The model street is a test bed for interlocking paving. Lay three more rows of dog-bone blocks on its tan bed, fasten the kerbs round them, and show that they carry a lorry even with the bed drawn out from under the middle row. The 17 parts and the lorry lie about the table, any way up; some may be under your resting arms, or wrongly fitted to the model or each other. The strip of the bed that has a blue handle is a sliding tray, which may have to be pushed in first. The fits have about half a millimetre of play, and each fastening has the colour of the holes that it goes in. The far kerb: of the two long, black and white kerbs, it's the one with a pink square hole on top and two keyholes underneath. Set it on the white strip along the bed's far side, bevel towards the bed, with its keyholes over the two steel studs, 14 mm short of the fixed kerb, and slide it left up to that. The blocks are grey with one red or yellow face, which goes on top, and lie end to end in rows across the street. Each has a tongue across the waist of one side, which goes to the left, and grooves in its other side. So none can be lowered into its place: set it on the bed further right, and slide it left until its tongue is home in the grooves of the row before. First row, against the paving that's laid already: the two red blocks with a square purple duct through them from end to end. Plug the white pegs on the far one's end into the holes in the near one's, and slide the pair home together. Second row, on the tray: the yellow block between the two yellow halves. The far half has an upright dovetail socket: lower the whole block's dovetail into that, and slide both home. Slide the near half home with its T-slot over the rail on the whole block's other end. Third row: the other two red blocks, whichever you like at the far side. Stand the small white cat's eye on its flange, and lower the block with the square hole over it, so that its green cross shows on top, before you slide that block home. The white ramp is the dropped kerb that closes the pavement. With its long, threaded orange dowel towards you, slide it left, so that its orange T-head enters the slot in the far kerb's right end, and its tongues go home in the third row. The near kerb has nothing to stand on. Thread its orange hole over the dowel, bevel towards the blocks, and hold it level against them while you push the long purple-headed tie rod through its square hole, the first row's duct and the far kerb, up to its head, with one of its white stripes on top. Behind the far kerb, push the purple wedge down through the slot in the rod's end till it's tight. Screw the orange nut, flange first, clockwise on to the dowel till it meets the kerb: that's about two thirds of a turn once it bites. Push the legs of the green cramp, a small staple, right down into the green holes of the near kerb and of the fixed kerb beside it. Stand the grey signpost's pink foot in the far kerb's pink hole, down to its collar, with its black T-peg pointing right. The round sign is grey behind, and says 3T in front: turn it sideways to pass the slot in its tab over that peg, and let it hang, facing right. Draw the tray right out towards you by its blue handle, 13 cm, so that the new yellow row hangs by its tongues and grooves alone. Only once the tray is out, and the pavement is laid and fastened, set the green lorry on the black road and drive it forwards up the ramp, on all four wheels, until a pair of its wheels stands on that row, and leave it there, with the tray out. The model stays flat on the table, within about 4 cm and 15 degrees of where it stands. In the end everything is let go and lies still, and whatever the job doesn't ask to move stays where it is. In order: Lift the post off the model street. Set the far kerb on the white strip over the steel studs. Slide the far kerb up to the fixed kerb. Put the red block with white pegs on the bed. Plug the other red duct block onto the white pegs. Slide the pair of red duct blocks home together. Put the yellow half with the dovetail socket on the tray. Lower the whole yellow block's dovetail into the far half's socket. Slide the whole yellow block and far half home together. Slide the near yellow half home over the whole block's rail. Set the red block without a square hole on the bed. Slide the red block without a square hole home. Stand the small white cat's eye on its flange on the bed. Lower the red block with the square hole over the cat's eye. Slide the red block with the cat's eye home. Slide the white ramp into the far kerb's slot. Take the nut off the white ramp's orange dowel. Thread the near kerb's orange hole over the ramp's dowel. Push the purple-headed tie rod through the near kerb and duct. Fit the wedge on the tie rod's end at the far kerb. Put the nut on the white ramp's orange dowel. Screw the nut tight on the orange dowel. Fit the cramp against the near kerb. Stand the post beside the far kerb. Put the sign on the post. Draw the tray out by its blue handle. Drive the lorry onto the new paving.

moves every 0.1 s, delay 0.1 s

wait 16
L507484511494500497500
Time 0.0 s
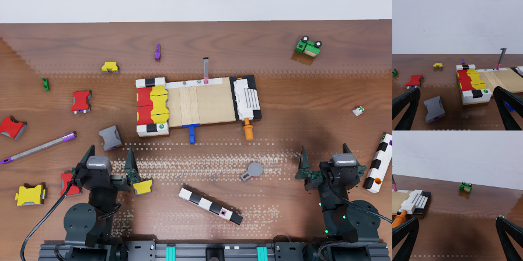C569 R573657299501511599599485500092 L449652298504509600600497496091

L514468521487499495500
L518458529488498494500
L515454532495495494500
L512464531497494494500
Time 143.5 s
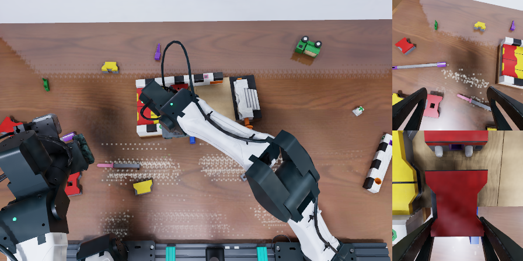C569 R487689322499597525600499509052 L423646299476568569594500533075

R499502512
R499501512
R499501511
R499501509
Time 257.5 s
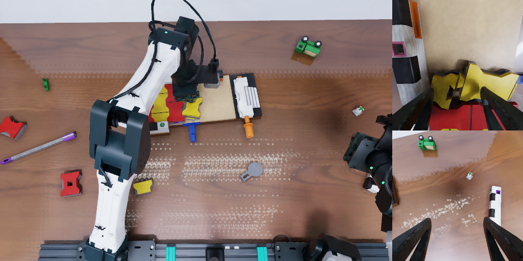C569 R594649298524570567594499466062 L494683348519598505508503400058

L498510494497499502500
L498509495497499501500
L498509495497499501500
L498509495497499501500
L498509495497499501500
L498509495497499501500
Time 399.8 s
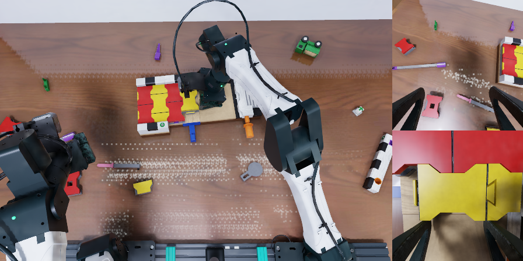C569 R501690346463593495489501599063 L423646300476568569594500533080

R513496504
R512496504
R512496504
R512496504
R512496504
R512496504
R512496504
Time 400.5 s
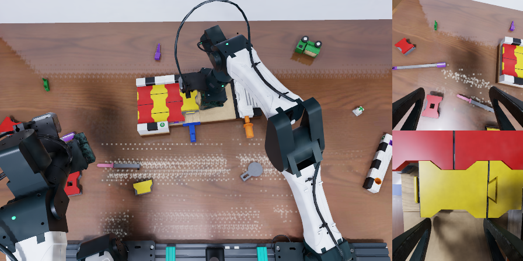C569 R501690346463593495488501599063 L423646300476568569594500533080

R510496503
R507496502
R503496501
R501496501
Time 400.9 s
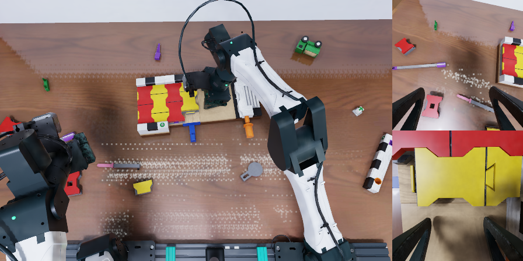C569 R504690347464593495489501599063 L423646300476568569594500533080

R501496501
R500496500
R500496500
R500496500
R500496500
R500496501
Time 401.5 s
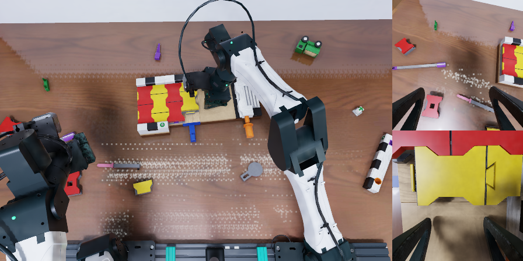C569 R504690347465593495490501599063 L423646300476568569594500533080

R499496501
R499496501
R499485501 L515503498496502496500
R499474501 L530505496492504492500
R498467503 L536503497492504490500
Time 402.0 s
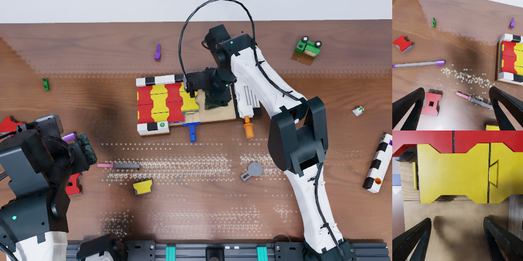C569 R505690345466594493489503599063 L426648298479572566595499531080

R494461509504500503500 L535499496493502491500
R495461507503500503500 L535501491491501492500
R493465509504500503500 L532502489491500493500
R494487507502500502500 L529506488491499494500
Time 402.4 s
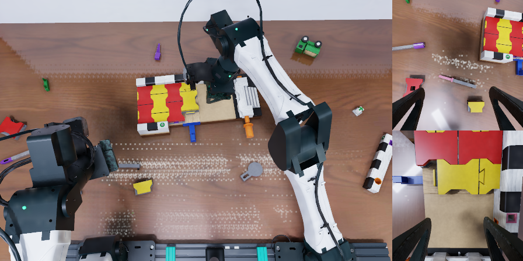C569 R506676346466594496490501599063 L440652295492582556597494523080

R494506505 L528510486491498495500
R496516502 L526512486491498496500
R496516501497500500500 L523517485491497497500
R496515501497500500500 L520524482490497498500
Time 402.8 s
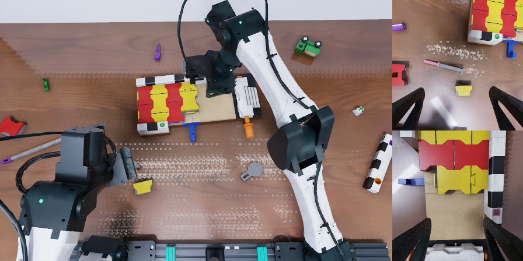C569 R505671347465594498490498599063 L450655290498588547598491520080

R496515501497500501500 L516526482490497499500
R496515501497500501500 L512532479489497501500
R496515500497500500500 L510532479490497502500
R496515500497500500500 L508532479491497503500
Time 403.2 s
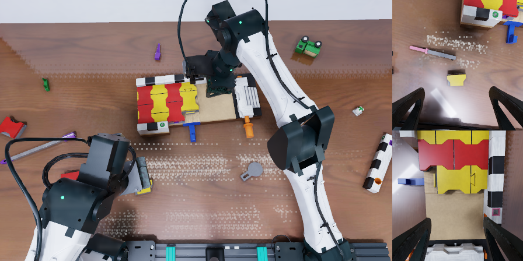C569 R505671347465594498490498599063 L457663284500593538598492519080

R496515500497500500500 L503522485494497502500
R496515500497500500500 L500518488495497503500
R496515500497500501500 L499516489496498503500
R496514500497500501500 L500517488496498504500
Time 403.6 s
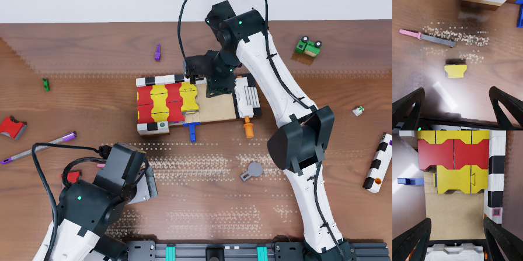C569 R505672347465594498490498599063 L459669279499595531598494520080

R496511499497500500500 L499515489497498503500
R496507499 L499513491497498503500
R496505499 L498512492498498503500
R496500500 L498511493498499503500
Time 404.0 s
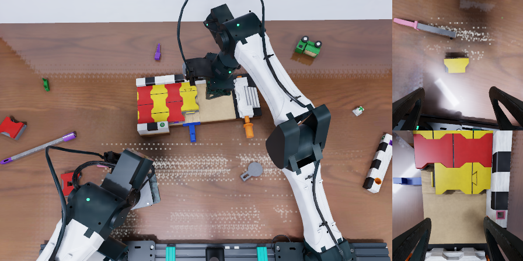C569 R505675347466594496490500599063 L460673276498596528598497520080

R496499500 L498511493498499503500
R496499499 L498510494498499503500
R496499499 L498509495499499503500
R496499499 L498507497
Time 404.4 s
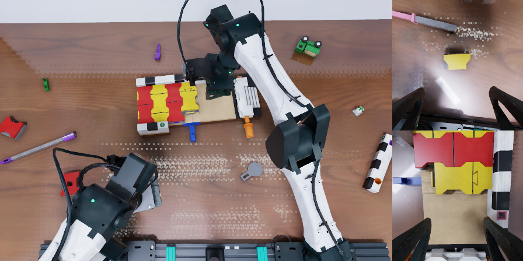C569 R505675347466594496490500599063 L460675274497597526598498520080

R496499499 L497505498
R496499499 L497504499
R496499499 L497504499
R496499500 L497504499
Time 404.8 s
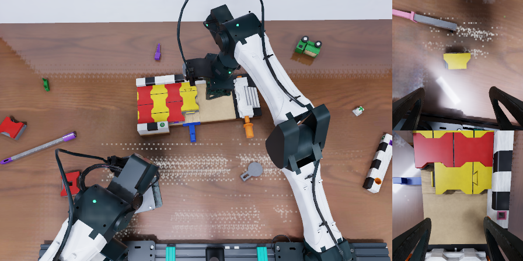C569 R505675347466594496490500599063 L460676274496597526598498520080

R496499499 L497504499
R496499500 L497504498
R496499499 L497504499
R496499500 L498503499
R496499499 L499502499
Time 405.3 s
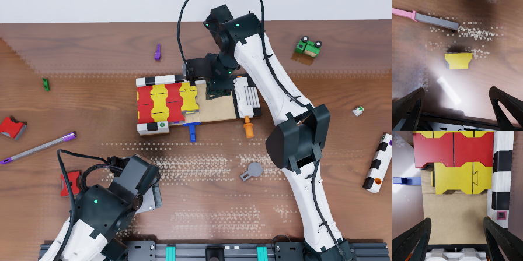C569 R505675347466594496490500599063 L460676274495596526598499521080

R496498499 L499502499
R496499499 L499502499
R496499499 L499502499
R496499499 L499502499
R496499499 L499501499
R496499499 L499501500
R496499500 L499501500
R496499500
R496499500
R496499500
R496499500 L499501499
R496499499 L500502499
R496499499 L500502499
R496499499
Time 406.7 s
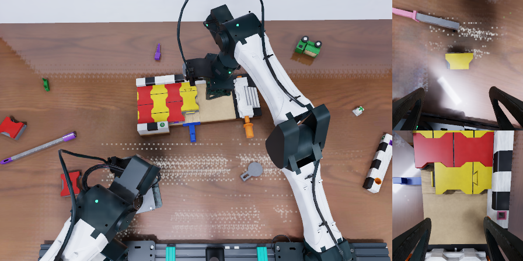C569 R505675347466594496490500599063 L460677274494596526598500521080

R496499499
R496499499
R496499500
R496499499
R496499500
R496499500
R496499500
R496499500
R496498500
R496499499
R496499500
R496499499
R496498499
R496499499 L500504500
R496499500 L500507500
R496499499 L500509499
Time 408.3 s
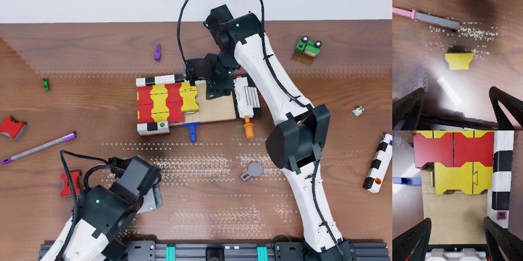C569 R505675347466594496490500599063 L460678274494596526598500521080

R496499500 L499509499
R496499499 L499509499
R496499500 L499509499
R496499499 L500507499
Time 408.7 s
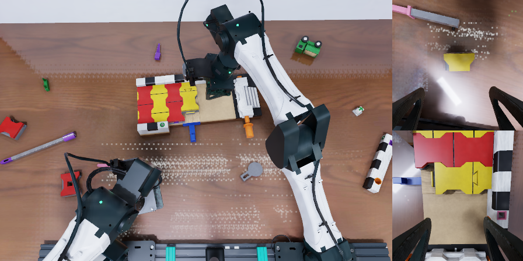C569 R505675347466594496490500599063 L460681274494596526598500521080

R496498499 L500504499
R496499499 L500501500
R496499500
R496499499
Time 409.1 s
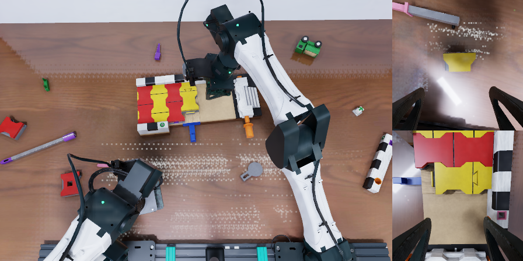C569 R505675347466594496490500599063 L460682274494596526598500521080

R496499500
R496499499
R496499499
R496499499
R496499499
R496499499
R496499500
R496499500
R497499500
R497499500 L499509503
R497499500 L499517506500499500500
R497499500 L497517502
R496499500 L495518499
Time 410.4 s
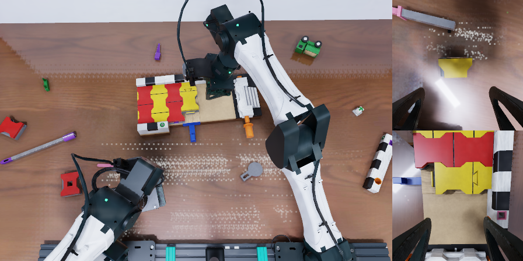C569 R505675347466594496490500599063 L461685276495596527598499521080

R496499500 L496517501
R497498500 L496516500499500501500
R497498500 L496514498
R496498500 L496512499
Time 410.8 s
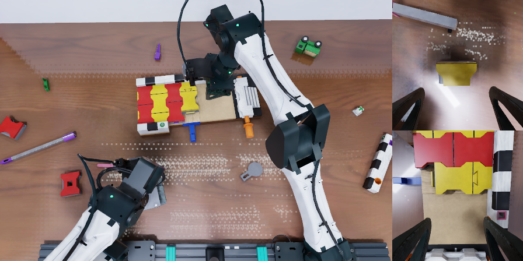C569 R505675347466594496490500599063 L461689277495596527597499523080

R496499500 L496512499
R497499500 L496509498
R497499500 L496509498
R497499500 L496509499
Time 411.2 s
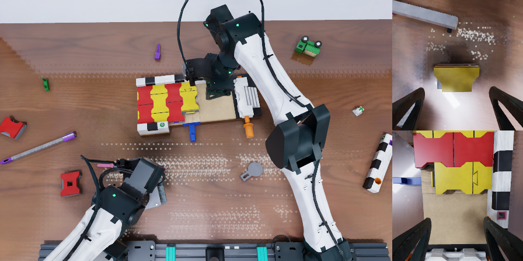C569 R505675347466594496490500599063 L460692278495596527597499523080

R497499500 L496511499
R497499500 L497509498
R496498500 L497506497
R496499500 L497503496
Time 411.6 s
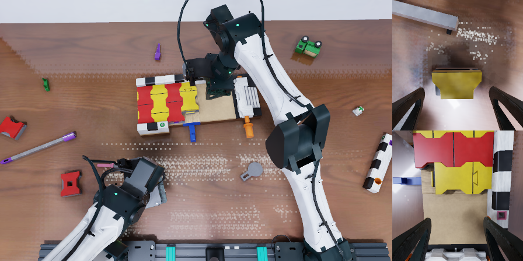C569 R505675347466594496490500599063 L460694278494596527597499523080

R497499501 L497503497
R497500500 L497503497
R497500500 L497503497
R497500499 L498503497
R498500500 L498503497
R498500500 L498503497
R498500499 L498503497
R497500499 L498503497
R497500499 L498502497
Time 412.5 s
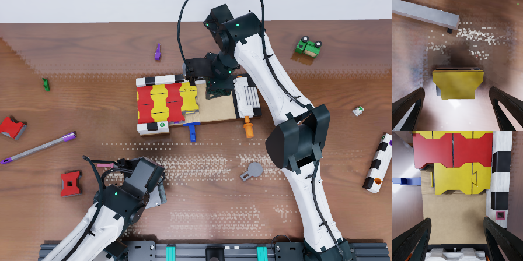C569 R505675347466594497490500599063 L460695278494596527597500523080

R498500499 L499501498
R498500499
R498500499
R497500499 L500500499500501500460
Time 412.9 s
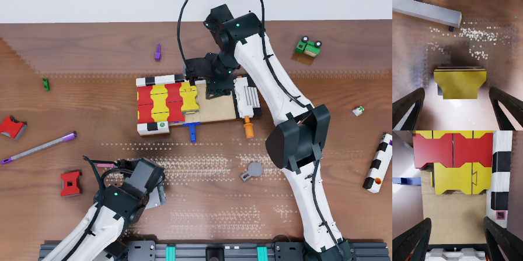C569 R505675347466594497490500599063 L459695278494596527597500522080

R497500499 L500500499500501500460
R498500499 L500500500500500500460
R498500500 L500500500500500500460
R498500499 L500500500500500500460
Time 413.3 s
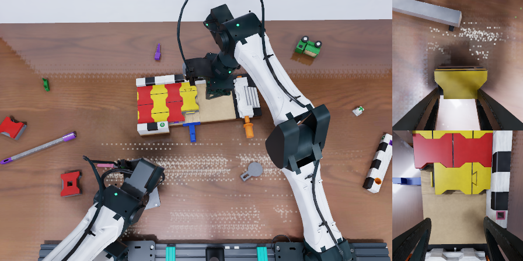C569 R505675347466594497490500599063 L459695277493596526598501522043

R497500499 L500500500500500500460
R497500499 L500500500500500500460
R498500499
R498500499
R498500499
R497500499
R497500499
R497500499
R498500499
R498500500
R498500499
R497500499
R497500499
R498500499
R498500500
R513487504500508501500 L500482500
R527475508501516501500 L500465500
R540463509503522501500 L510451514503501498490
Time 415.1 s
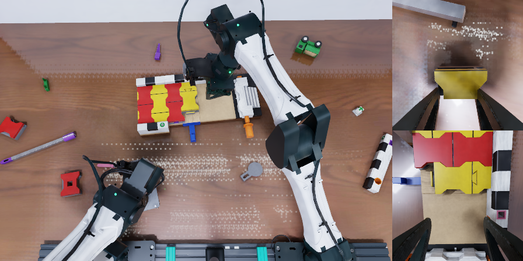C569 R507676347467594496492501600063 L458694275491597523598504522043

R547447511507526502500 L523444533507502496490
R543443507508524502500 L527454538505503497490
R537449502507522502500 L528467536502503498490
R531462499505519501500 L527475533501503499490
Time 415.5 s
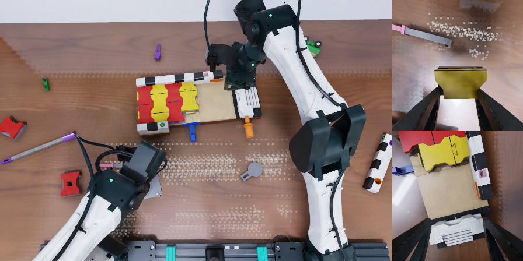C569 R521665350466594507515498599063 L463680283493596525598502522043

R531470496504519500500 L529478532502504499490
R532470495504519500500 L531479533502504498490
R533468495505519501500 L531480533502503498490
R533466494506519501500 L533483534502503498490
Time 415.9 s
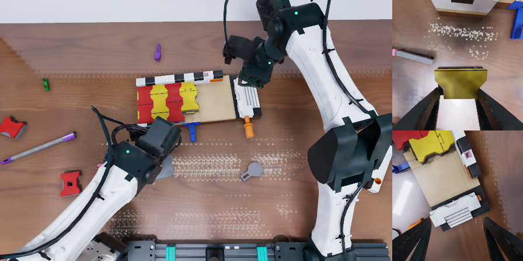C569 R531659349468594515533496594063 L470675294493597525598502519043

R533467492506520501500 L535485533501504499490
R532469491506519501500 L534487532501503499490
R532471489506519502500 L535489533501503498490
R532473487505519502500 L535492533502503498490
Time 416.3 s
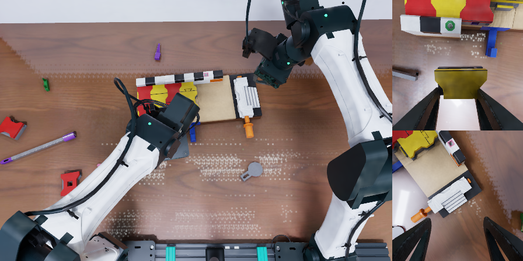C569 R541653347471593524549492587063 L480672305494597525599502516043

R531475486505519502500 L536494531502503498490
R530476486506519502500 L537497530501503499490
R530478485506519502500 L538498531501503498490
R530479484505519501500 L537500530501502498490
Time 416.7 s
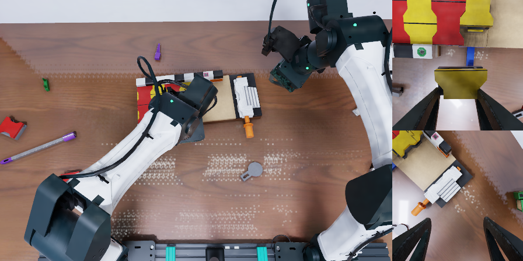C569 R550648343475591533564490576063 L489673315495596526599502514043

R530480482505520502500 L537505527501502499490
R531481480506520502500 L538509526501502499490
R528483481506519502500 L534510522
R530483478507521502500 L525515515501501498490
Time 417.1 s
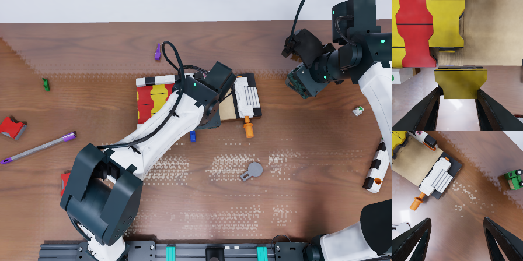C569 R560645338480589540577489563063 L499677325495597525599502511043

R532485475507523503500 L518518510
R525488480505518502500 L514512506
R525489479506519502500 L510508500
R527492476507521503500 L508505497
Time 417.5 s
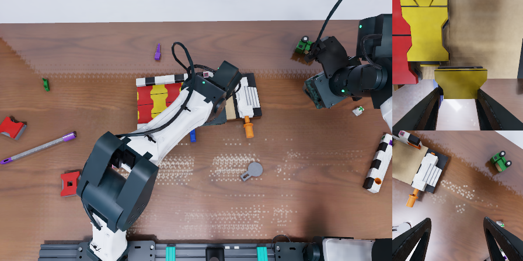C569 R568642331486587548587488547063 L503682329496596527599501510043

R532495468507525504500 L508503497
R533493467508526504500 L508503497
R531496467509526504500 L508503497
R530500467509527504500 L508503497
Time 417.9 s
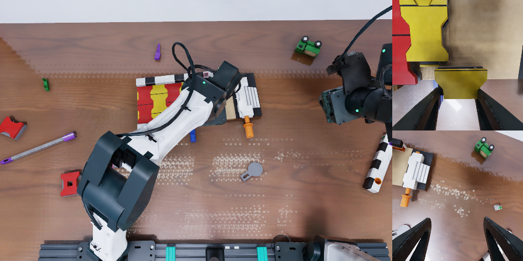C569 R577642321495583556596489525063 L503682329496596527599501510043

R528504466508527505500 L508503497
R527506466508527505500 L508503497
R519503478506519503500 L508503497
R517504480506518503500 L507502498
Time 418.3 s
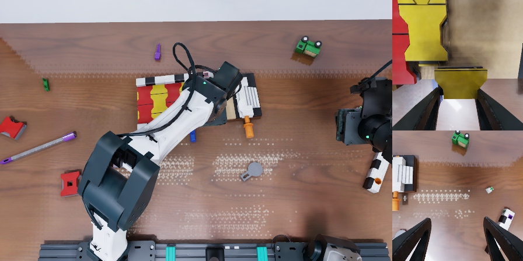C569 R585644311506578562600492500063 L504682328496596527599501510043

R516505482507517503500 L504501499
R516507479507517503500 L503499501
R512502486506513502500 L502498501
R510503488505511502500 L502499501
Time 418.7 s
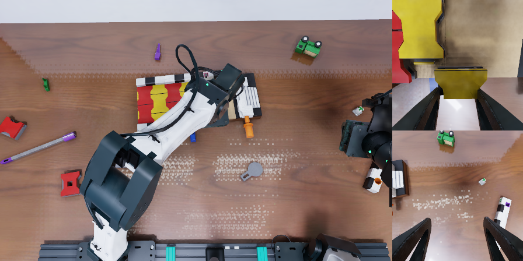C569 R589646305513575565599495485063 L504683328496596526599501510043

R510504489504510501500 L502499501
R509504488504510501500 L502499501
R509501490504509501500 L502499501
R509501491504509501500 L502499501
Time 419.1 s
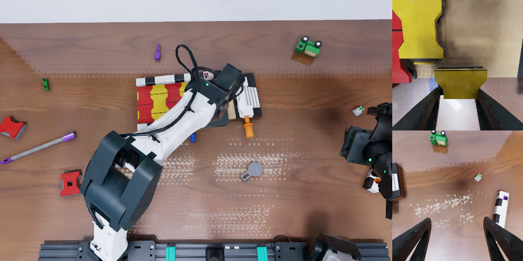C569 R591648302517573566597498478063 L504683328496596526599501510043

R508502492504509501500 L502498501
R508503492504508500500 L502498501
R507502492504508500500 L502498501
R506500494503506500500 L502498501
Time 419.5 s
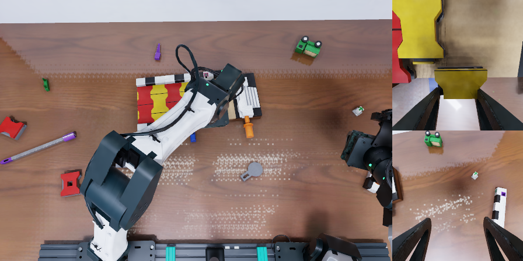C569 R592650300520572567596499472063 L504683328496596526599501510043

R505498496502505500500 L502498501
R505498498502504500500 L502498501
R504498498502504499500 L501498501
R504498498502503499500 L501498501
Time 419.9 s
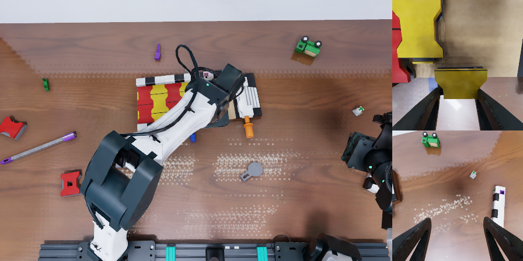C569 R593650299521571567595500470063 L505683327497596526599501510043

R503498498501503499500 L501498501
R503498498501503499500 L501498502
R503498498502503499500 L501498501
R503498498502503499500 L501498501
R503498498 L500498501
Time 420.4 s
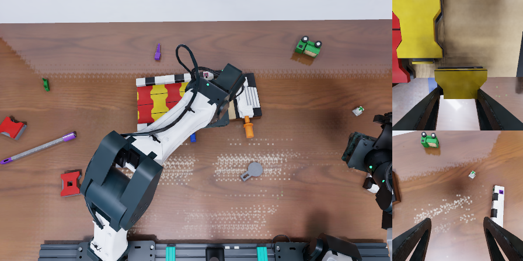C569 R593650299522571567595500469063 L505683328497596526599500510043

R503499498 L500498501
R503498499
R502498498
R502498499
R503498498 L499502502
R503498498 L498505503
R503498498 L497507503
R502498499 L496511501
R502498499 L495513500
R503498498 L494515498
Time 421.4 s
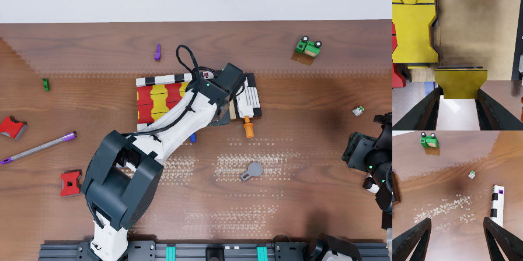C569 R593650299522571567595500469063 L506683329499596528599498510043

R503498498 L493513497498500503490
R502498499 L492512495497500503490
R502498499 L492511495497500503490
R502498499 L492510495498500503490
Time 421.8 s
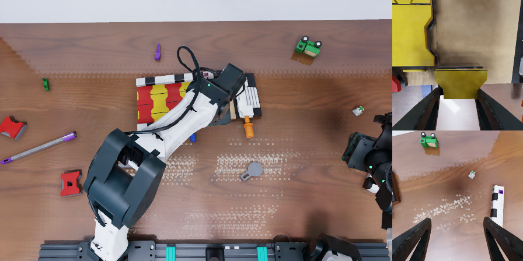C569 R593650299522571567595500469063 L507684330499596529599498510043

R503498498 L492509495498500503490
R503498498 L492509495498500503490
R503498499 L492509495498500503490
R502498499 L492509495498500503490
R502498499 L492509495498500503490
R502498498 L493507496
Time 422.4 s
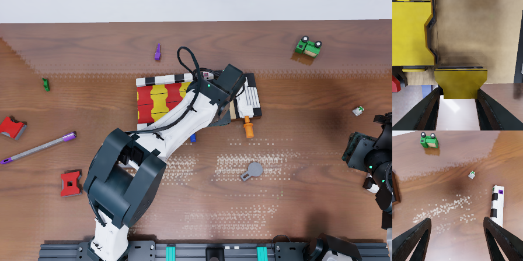C569 R593650299522571567595500469063 L506685329498596528599499510043

R503498498 L495505498
R503498498 L496502500
R502498499 L496502500
R502498499 L496502500
R502498498 L496502500
R503498498 L496502500
R502498498 L496502500
R502498499 L497501500
